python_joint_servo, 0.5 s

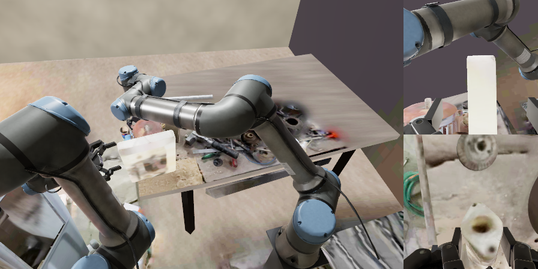R joints -45 -137 -56 -86 94 44, 608 131 95, -15 -7 -99, 1 -100 6, 44. L joints -46 -107 -118 -153 44 207, 368 229 258, 3 -98 20, -96 -8 -27, 88. Camera -256 90 953, 67 -17 -72, -25 -97 0
right.servo_j([-0.779, -2.391, -0.973, -1.499, 1.641, 0.766])
right.gripper.move(0.044)
left.servo_j([-0.801, -1.862, -2.053, -2.666, 0.766, 3.621])
left.gripper.move(0.088)

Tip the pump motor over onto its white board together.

right.gripper.move(0.005)
left.servo_j([-0.821, -1.848, -2.065, -2.677, 0.745, 3.631])
